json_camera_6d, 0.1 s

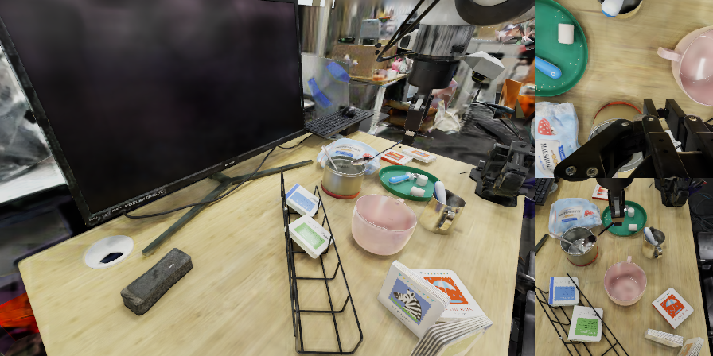R 319 -90 579, -3 85 52, -57 42 -71, 15. Camera 439, 3 -85 -53
{"arm": {"position": [0.319, -0.090, 0.579], "rotation": [0.819, 0.319, -0.478, -0.574, 0.416, -0.705], "gripper": 0.015}}

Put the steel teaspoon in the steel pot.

{"arm": {"position": [0.315, -0.090, 0.592], "rotation": [0.819, 0.317, -0.479, -0.574, 0.421, -0.702], "gripper": 0.000}}
